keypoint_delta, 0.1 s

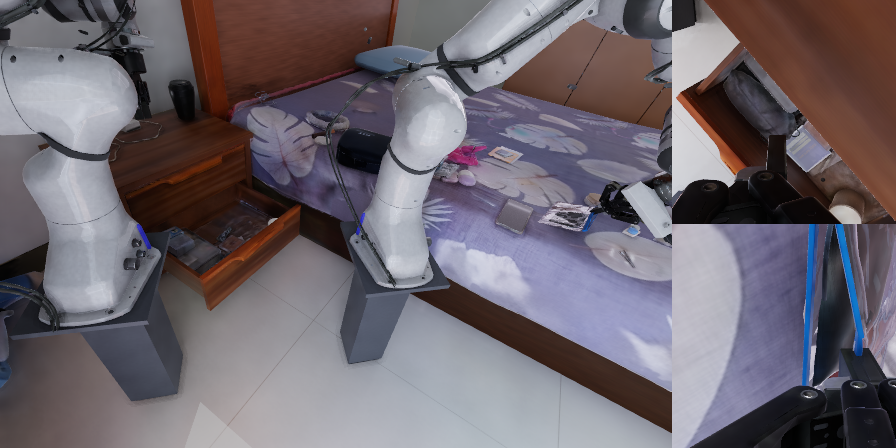R 806 456 711, -11 82 56, -59 -51 63, 2. L -516 409 896, 16 94 -32, -21 34 92, 66. Camera 895, 8 64 77, 99 -12 0

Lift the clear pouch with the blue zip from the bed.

R499499501498497502504502496 L500500500499502504501498496
